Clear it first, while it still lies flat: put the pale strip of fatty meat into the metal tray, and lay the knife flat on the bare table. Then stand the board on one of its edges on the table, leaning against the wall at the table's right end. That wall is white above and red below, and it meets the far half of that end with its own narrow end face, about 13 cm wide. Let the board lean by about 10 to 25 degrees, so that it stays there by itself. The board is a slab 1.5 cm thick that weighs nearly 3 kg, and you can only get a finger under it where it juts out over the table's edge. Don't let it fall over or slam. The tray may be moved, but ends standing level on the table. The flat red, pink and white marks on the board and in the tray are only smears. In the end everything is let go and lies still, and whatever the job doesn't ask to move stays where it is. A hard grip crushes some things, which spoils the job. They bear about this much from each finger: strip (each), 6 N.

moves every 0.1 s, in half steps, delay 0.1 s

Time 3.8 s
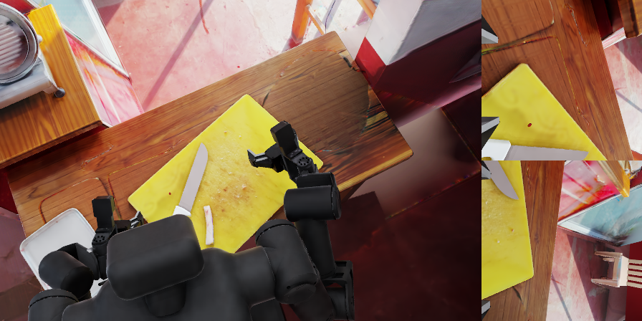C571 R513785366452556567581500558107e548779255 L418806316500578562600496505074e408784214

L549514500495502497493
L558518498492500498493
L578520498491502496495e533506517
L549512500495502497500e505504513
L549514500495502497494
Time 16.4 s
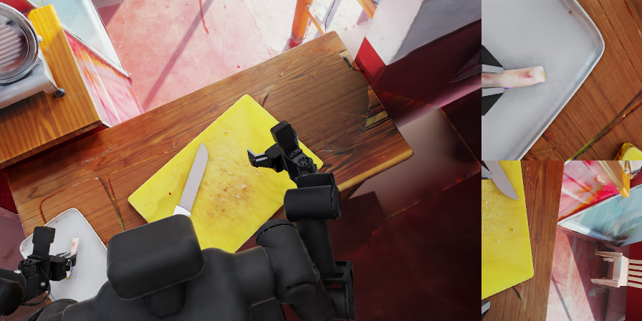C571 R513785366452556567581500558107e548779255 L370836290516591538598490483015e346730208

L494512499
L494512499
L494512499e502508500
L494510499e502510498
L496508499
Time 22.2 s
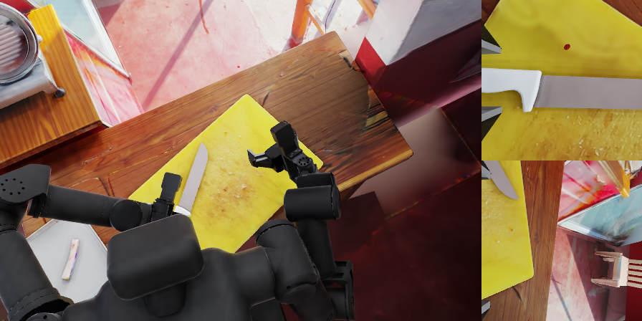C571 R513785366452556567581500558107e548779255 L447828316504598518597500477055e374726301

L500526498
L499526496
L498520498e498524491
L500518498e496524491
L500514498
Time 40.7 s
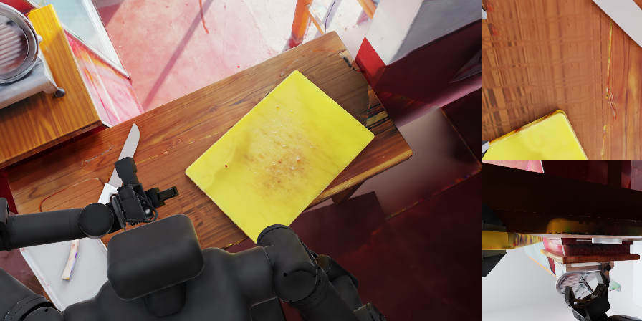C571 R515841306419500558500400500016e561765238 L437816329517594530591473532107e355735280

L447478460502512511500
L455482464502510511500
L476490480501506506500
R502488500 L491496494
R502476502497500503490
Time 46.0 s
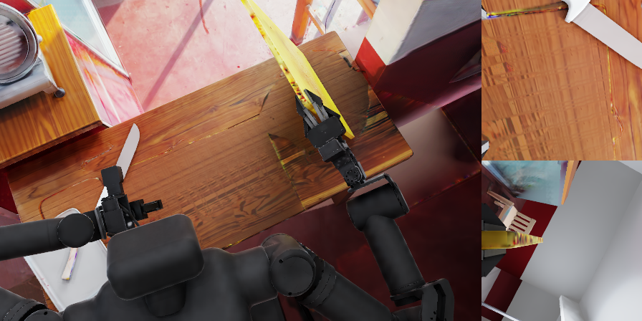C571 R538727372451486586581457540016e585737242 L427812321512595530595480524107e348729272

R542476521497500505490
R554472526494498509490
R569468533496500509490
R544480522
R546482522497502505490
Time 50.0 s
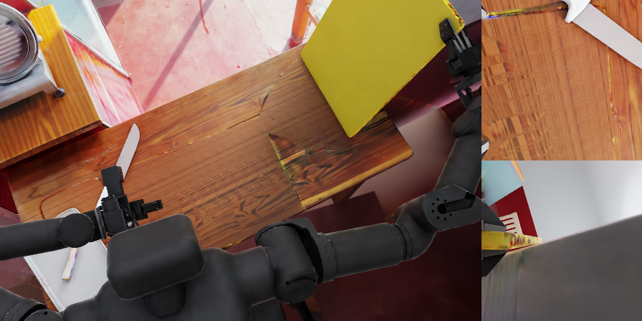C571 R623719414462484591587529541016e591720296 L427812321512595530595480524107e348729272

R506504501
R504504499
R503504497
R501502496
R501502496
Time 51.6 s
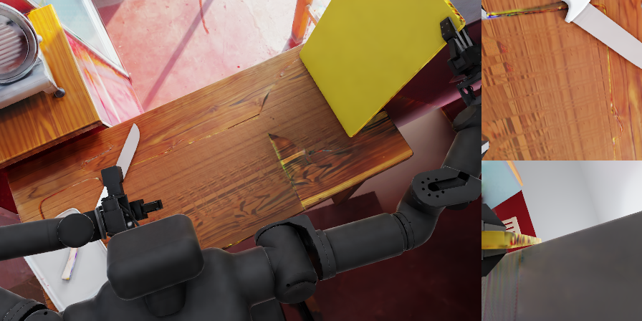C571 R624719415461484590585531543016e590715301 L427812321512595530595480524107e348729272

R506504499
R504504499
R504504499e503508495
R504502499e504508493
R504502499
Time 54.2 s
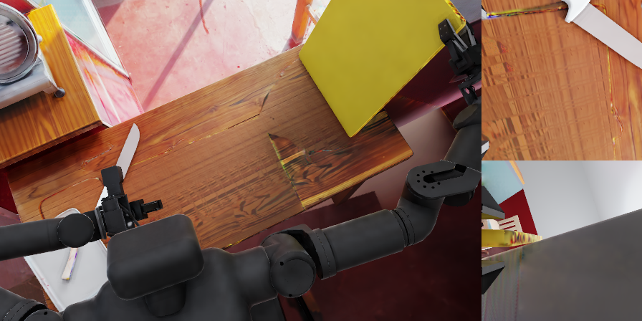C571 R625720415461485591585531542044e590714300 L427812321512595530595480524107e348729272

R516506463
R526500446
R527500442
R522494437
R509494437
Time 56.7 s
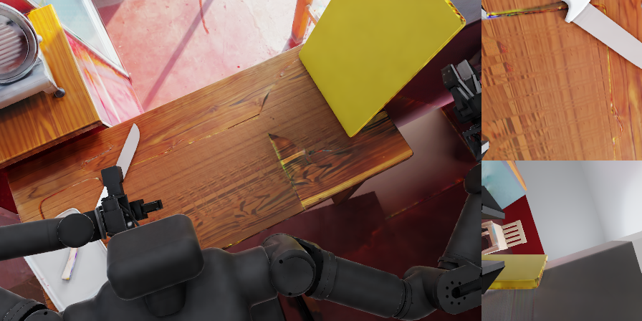C571 R621716382461485591585531542044e594726261 L427812321512595530595480524107e348729272

hold
hold
hold
hold
hold
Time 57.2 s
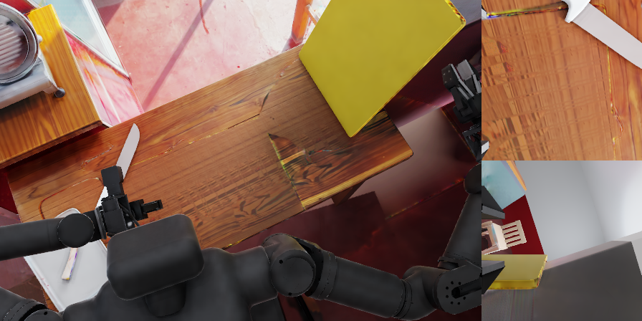C571 R621716382461485591585531542044e594726261 L427812321512595530595480524107e348729272

hold
hold
hold
hold
hold
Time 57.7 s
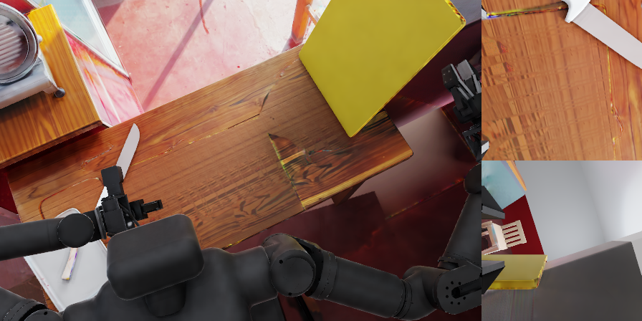C571 R621716382461485591585531542044e594726261 L427812321512595530595480524107e348729272

done
